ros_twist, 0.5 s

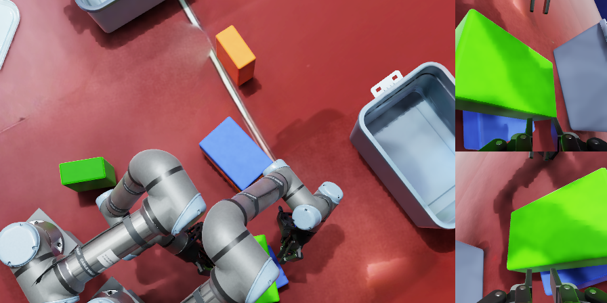R 467 -414 206, -76 -9 -65, 45 64 -62, 24. L 297 -285 208, 10 -83 -55, -39 -54 75, 24. Camera 329 -302 2411, 13 11 -99, 67 -74 0

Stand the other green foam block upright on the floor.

right_twist: {linear: {x: -0.027, y: -0.022, z: -0.145}, angular: {x: 0.00, y: 0.00, z: 0.00}}
right_gripper: {position: 0.024}
left_twist: {linear: {x: -0.009, y: -0.040, z: -0.146}, angular: {x: 0.00, y: 0.00, z: 0.00}}
left_gripper: {position: 0.024}
